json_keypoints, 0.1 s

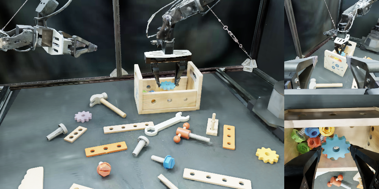R 204 -141 74, 0 0 -100, -7 -100 0, 51. L 168 112 236, 41 -89 -22, -90 -43 8, 61. Camera -589 108 469, 87 -18 -47, -20 -98 0
{"right": {"points": [203.7, -141.2, 194.1, 206.2, -106.0, 74.0, 201.4, -176.9, 74.2]}, "left": {"points": [118.9, 218.3, 262.3, 131.1, 94.4, 239.3, 204.0, 129.4, 232.5]}}

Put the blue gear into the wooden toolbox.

{"right": {"points": [200.9, -143.4, 183.1, 201.8, -117.2, 62.7, 198.0, -173.4, 63.6]}, "left": {"points": [119.0, 218.4, 262.3, 131.1, 94.4, 239.1, 204.1, 129.4, 232.4]}}
